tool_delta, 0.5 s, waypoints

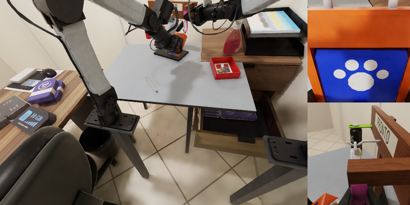R 122 213 705, -74 19 65, 66 0 75, 14. L 52 325 638, 42 73 53, 76 3 -64, 70. Camera 438, -10 73 68, 99 14 0

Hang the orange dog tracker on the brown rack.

R500500500500500500486 L507501513501499500459
